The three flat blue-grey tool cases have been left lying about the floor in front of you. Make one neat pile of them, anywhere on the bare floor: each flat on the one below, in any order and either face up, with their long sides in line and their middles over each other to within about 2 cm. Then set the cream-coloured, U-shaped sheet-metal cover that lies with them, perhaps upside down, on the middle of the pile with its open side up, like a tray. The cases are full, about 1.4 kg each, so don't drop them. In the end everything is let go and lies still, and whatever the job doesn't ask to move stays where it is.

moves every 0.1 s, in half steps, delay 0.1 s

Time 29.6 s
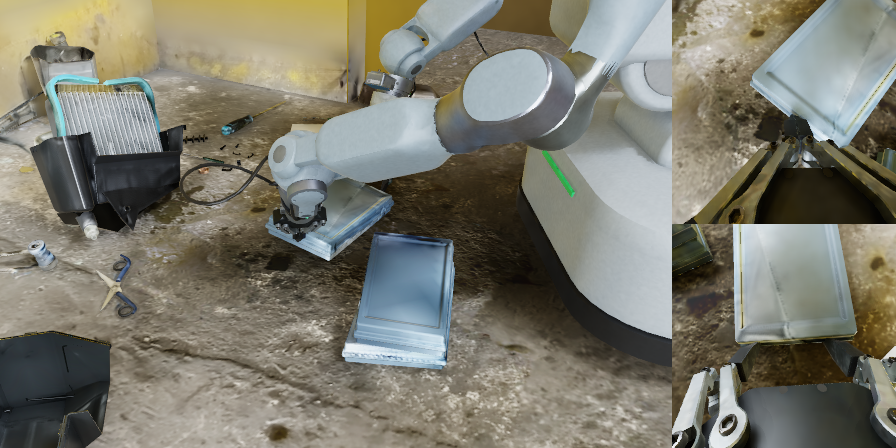C532 R510668547472588462419499559086e603551599 L477667500490582556599501516000e551565411

R464462450488498510500 L535474564512508496500
R464462450488498510500 L535474564512508496500
R468448444488496510500 L540462554512508496500
R471434436488494508500 L546450544512506494500
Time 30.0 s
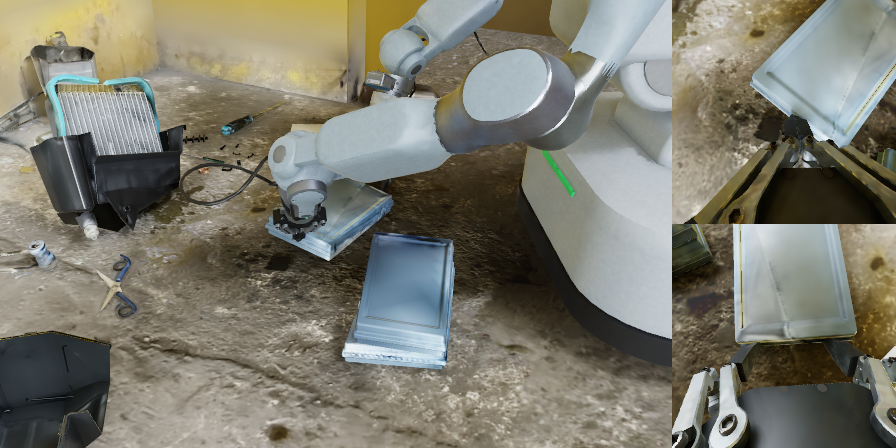C532 R510668547472588462419499558086e603551599 L477667500490582556599501516000e552565410

R475414424488492506500 L554428530512504492500
R479402420486492506500 L558414522510504492500
R483392414486490506500 L562402515510504492500
R489390416488490504500 L566396513512504492500
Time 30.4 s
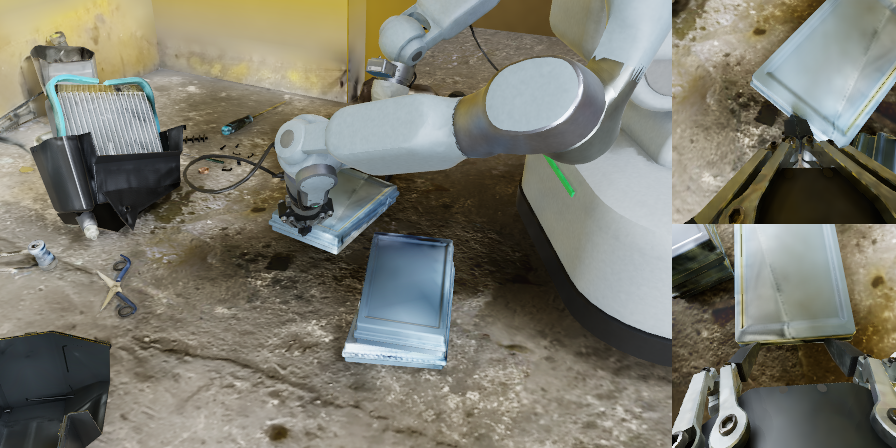C532 R512658541475588460417502556086e603548601 L481659492490584554598498520000e556565400

R493404410488490506500 L568410509512504492500
R493420408488488506500 L570426505512504494500
R493436418488490506500 L566444517514504494500
R495448416488490508500 L568456513514504494500
